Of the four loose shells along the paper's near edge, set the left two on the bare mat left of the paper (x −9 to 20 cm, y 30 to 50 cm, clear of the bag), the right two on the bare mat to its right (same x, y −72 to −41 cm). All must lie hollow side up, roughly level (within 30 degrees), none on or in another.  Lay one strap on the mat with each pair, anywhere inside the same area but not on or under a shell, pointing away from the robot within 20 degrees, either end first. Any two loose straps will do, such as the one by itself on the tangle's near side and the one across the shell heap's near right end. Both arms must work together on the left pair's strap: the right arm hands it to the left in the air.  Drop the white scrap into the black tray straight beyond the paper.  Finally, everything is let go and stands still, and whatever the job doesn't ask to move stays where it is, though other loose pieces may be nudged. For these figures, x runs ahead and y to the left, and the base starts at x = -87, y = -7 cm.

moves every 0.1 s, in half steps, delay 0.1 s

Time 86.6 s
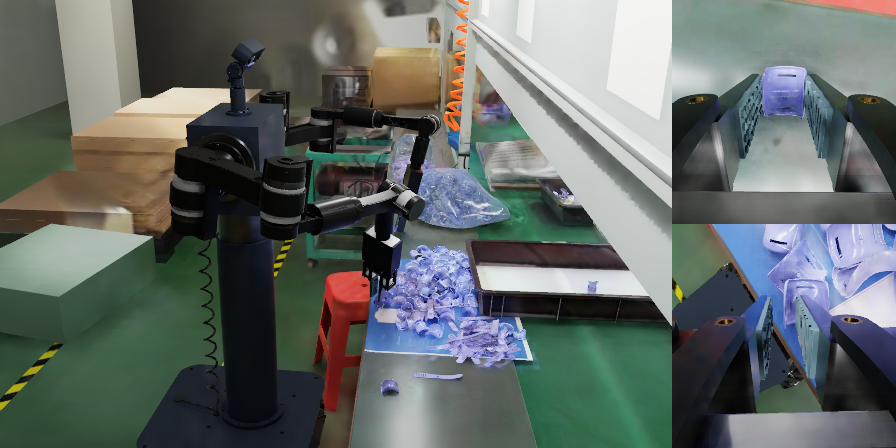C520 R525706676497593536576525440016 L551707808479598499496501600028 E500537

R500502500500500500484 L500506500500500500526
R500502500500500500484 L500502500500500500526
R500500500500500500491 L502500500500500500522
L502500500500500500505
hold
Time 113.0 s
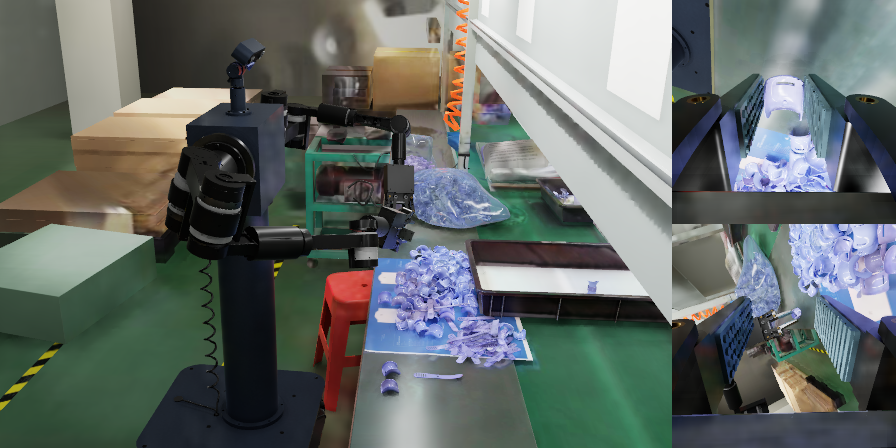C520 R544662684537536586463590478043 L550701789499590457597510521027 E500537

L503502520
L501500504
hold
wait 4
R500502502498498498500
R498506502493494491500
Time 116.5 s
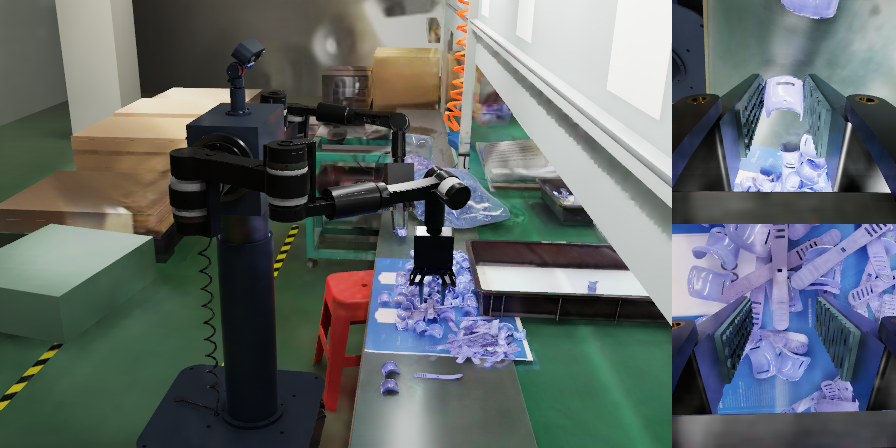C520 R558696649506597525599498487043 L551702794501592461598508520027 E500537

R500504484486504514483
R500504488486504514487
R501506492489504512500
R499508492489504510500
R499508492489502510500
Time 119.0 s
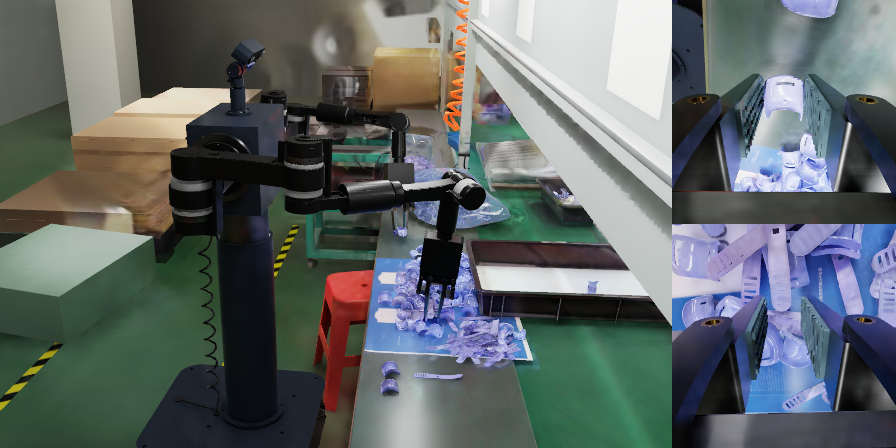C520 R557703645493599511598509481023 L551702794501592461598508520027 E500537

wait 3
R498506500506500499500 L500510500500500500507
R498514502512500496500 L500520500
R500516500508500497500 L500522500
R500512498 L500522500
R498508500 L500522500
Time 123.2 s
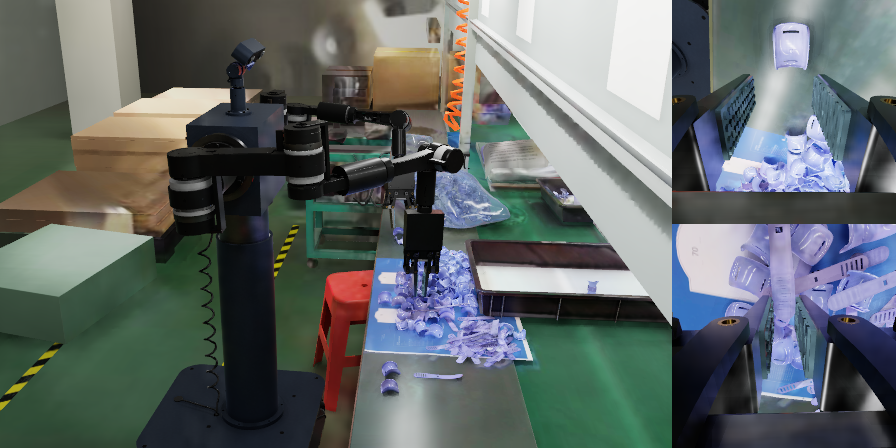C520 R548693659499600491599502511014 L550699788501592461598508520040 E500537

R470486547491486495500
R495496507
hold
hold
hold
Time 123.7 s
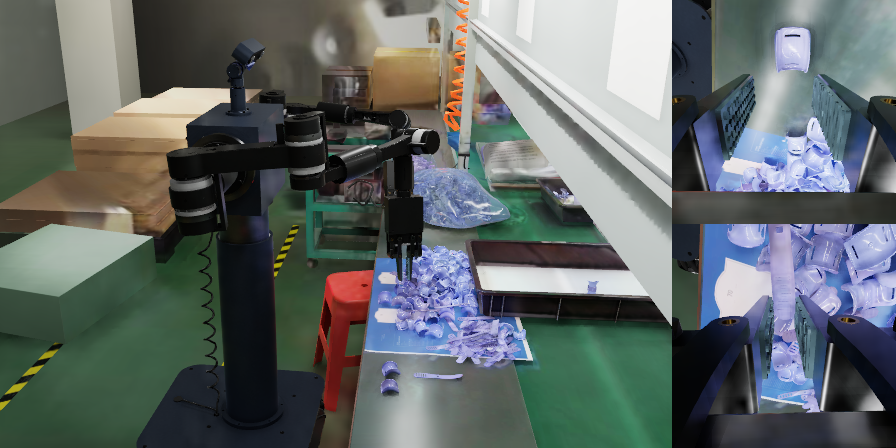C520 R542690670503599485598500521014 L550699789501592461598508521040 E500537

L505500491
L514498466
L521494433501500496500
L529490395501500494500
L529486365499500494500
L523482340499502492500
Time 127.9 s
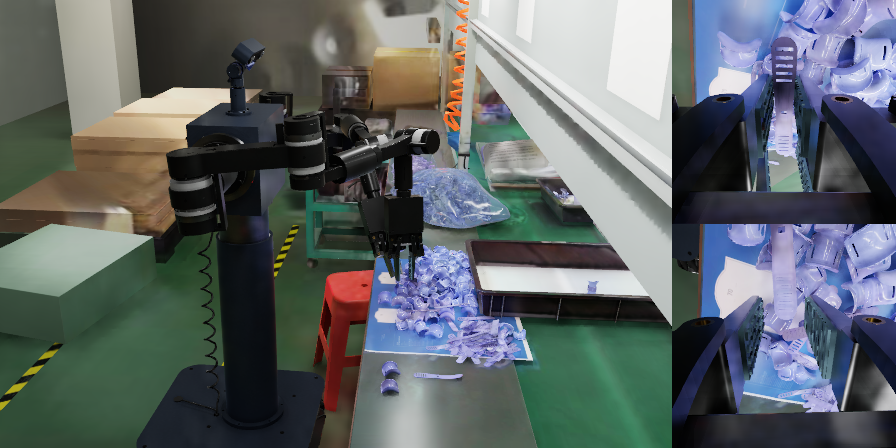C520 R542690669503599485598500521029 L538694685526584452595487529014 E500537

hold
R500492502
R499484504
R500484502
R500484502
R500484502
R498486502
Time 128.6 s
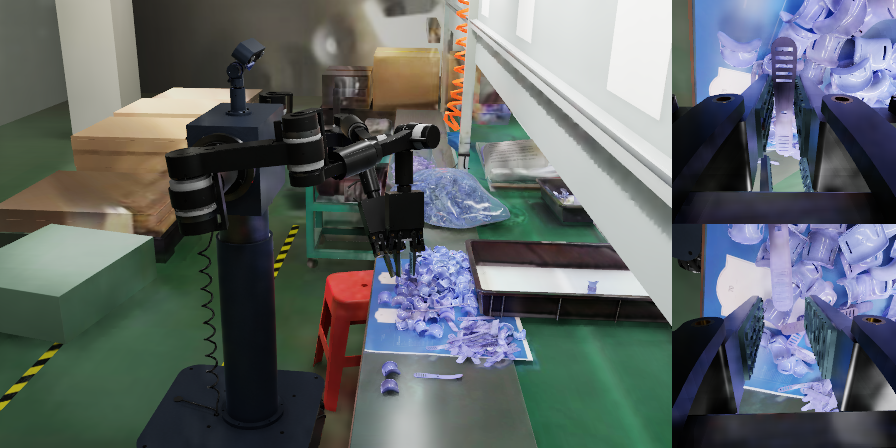C520 R543686669503599484598500520029 L538694685526584452595487529014 E500537

R498488502
R500484502500500500517 L498490502
R500476502500500500517 L499478504
R500474502500500500513 L499474504
R500474502 L499474504
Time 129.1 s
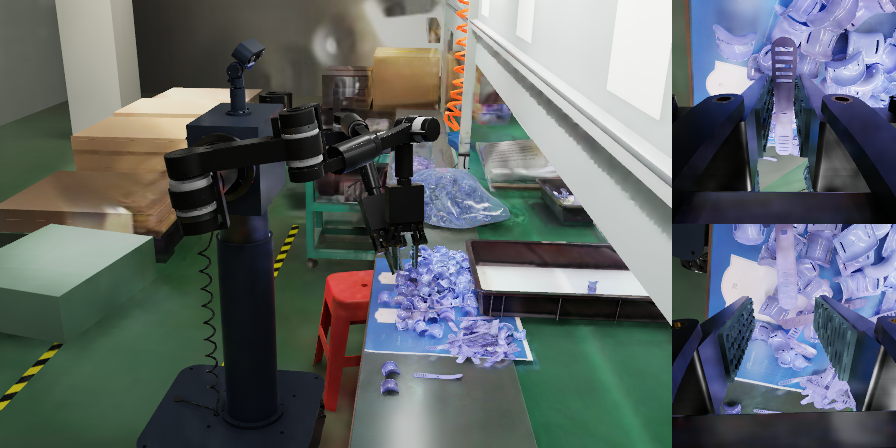C520 R542682670503599484598500520043 L539691685527583451595487530014 E500537

R500484502 L499486504
R500494500 L500496502
hold
hold
L524504525503490504500
L586514598508466511500
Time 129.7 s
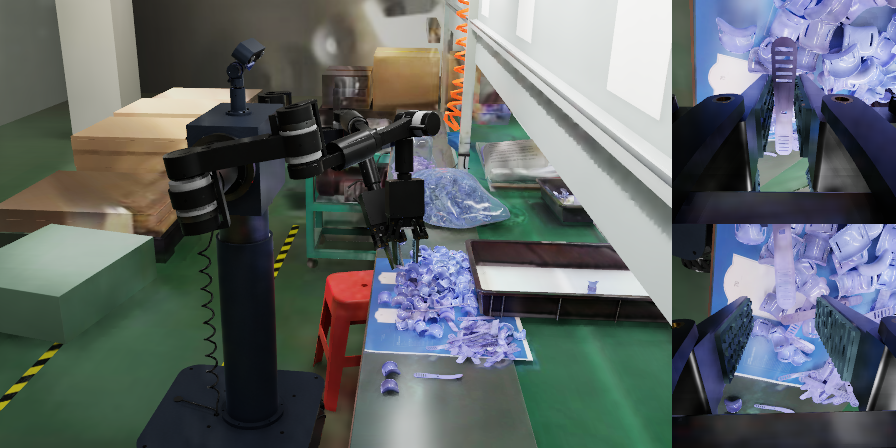C520 R542679670503599484598500520043 L539689686526583452595488530014 E500537

L650524690513436520500
L676530775514412528500
L601518680508444517500
L577516705507440519500
L569520787506414531500
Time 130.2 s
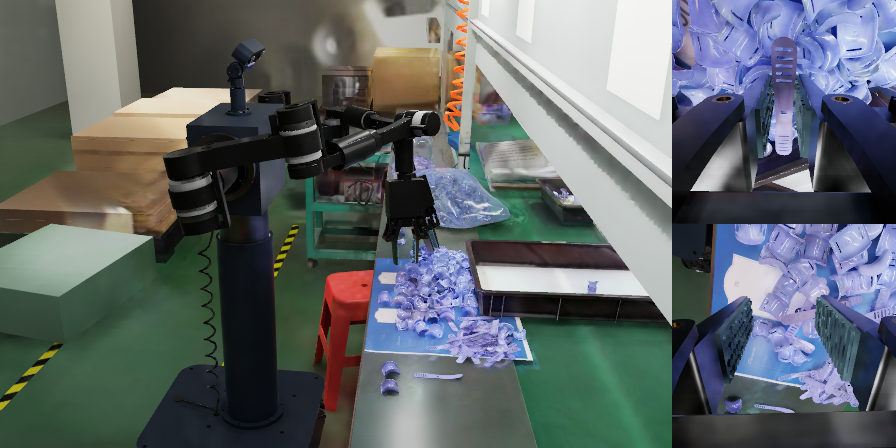C520 R542679670503599484598500520043 L570695734530592476567498574014 E500537

L548512707505440520500
L514508674502450518500
L495508692501442522500
L495504658500452516500
L494500559499482506500
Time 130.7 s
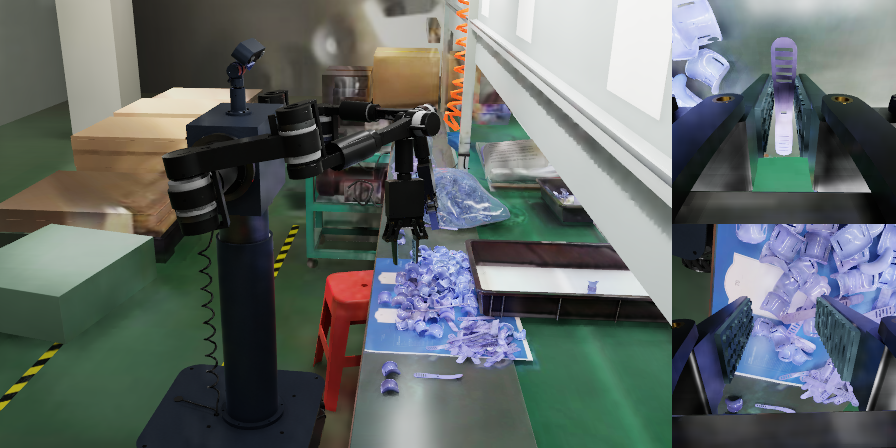C520 R542679670503599484598500520043 L578697789520598493516504599014 E500537

L499500510
hold
hold
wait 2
L500510500
L500520500
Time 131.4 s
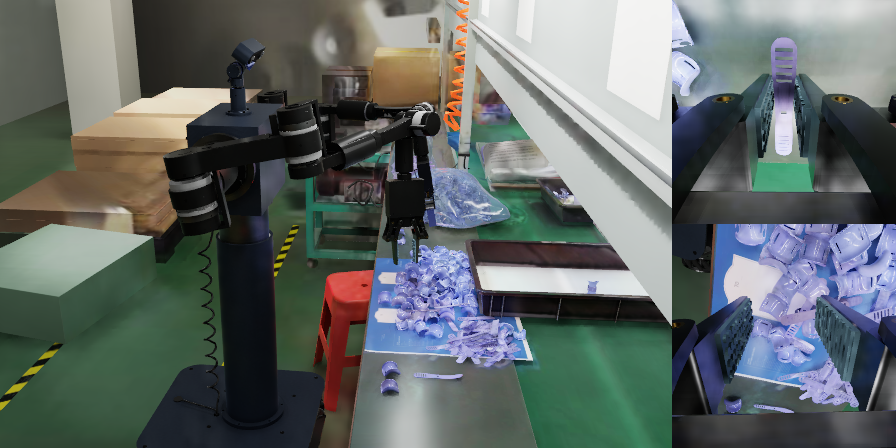C520 R542679670503599484598500521044 L577698794518598494510504599014 E500537

L498524500
L500524500
L500524500
L500526500
L500526500
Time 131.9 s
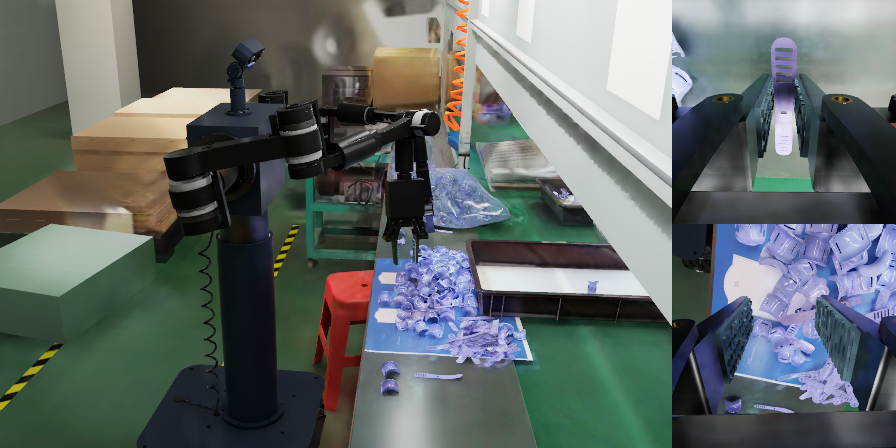C520 R542679670503599484598500521044 L576704793518598494511504599014 E500537

L500524500
L500524500
L500524500
L500518500
L500514500
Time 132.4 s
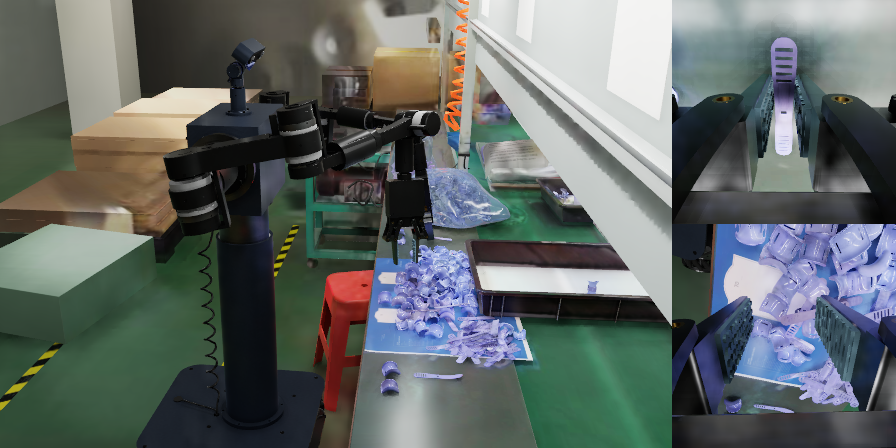C520 R542679670503599484598500521044 L576710793517598494511504599014 E500537

L500508500500500500536
L502502500500500500536
L502500500500500500529
L500500500500500500510
hold
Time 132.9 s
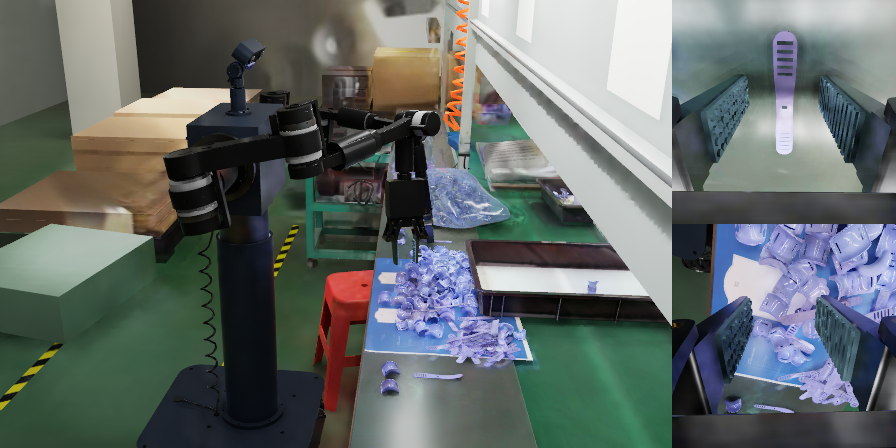C520 R542679670503599484598500521044 L576711793517598494511504599048 E500537

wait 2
L498490500
L496480501
L498476502
L498474502
L500474500
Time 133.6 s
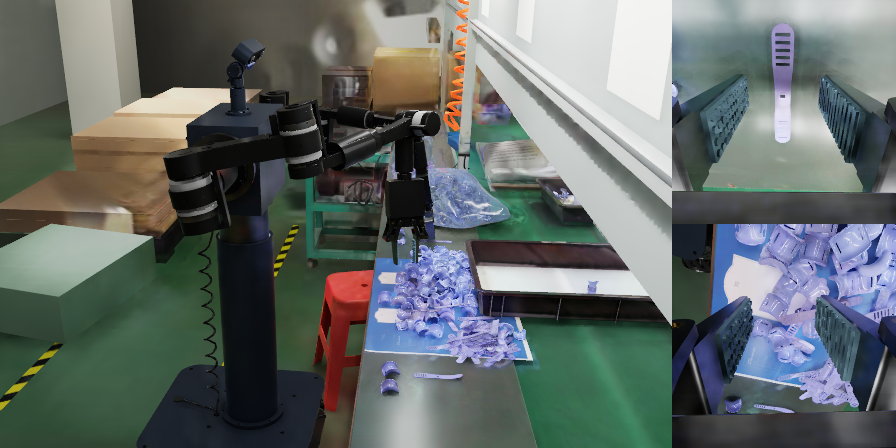C520 R542679670503599484598500521044 L576707793518598494511504599049 E500537

L500476500
L500476500
L500474500
L500474502
L500474500
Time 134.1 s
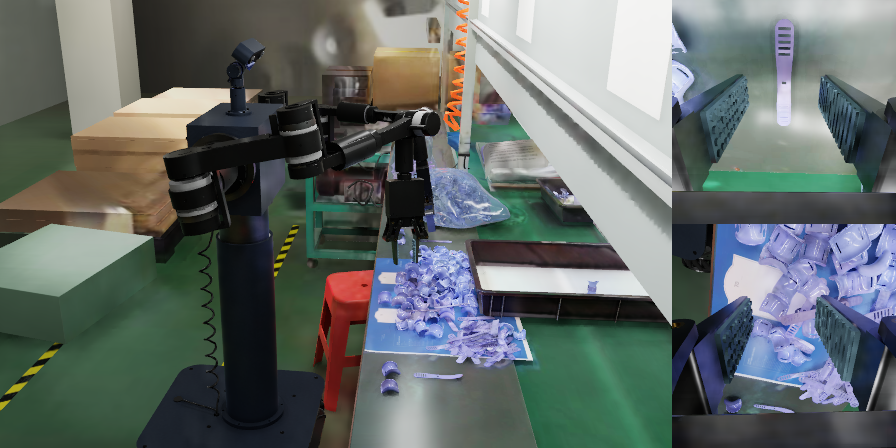C520 R542679670503599484598500521044 L576701793518598494511504599049 E500537

L500486500
hold
hold
hold
hold
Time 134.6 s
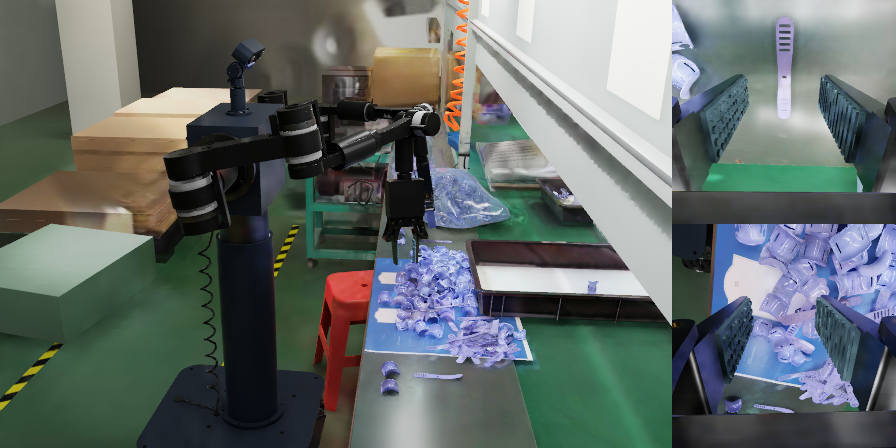C520 R542679670503599484598500521044 L577698793519598494511504599049 E500537

hold
hold
hold
hold
hold
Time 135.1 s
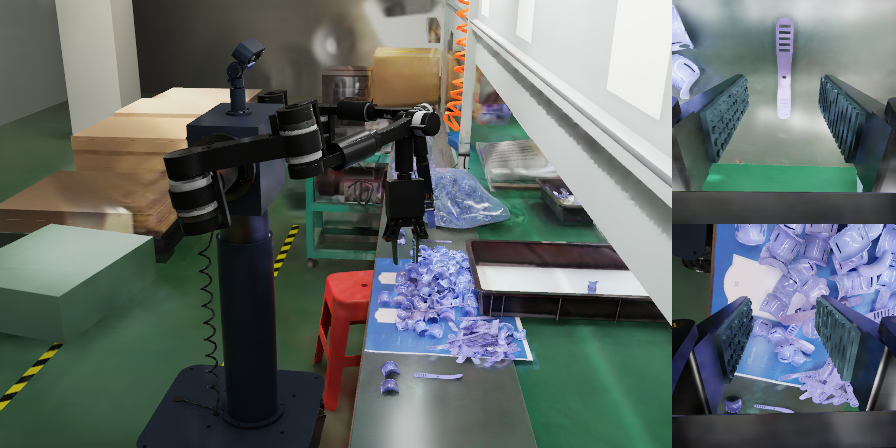C520 R542679670503599484598500521044 L577698793518598494511504599049 E500537

hold
hold
hold
hold
hold
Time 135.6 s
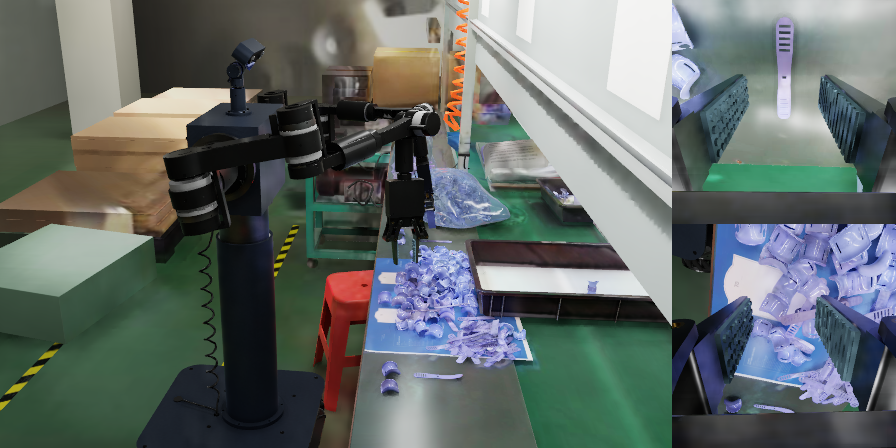C520 R542679670503599484598500521044 L577698793518598494511504599049 E500537

done
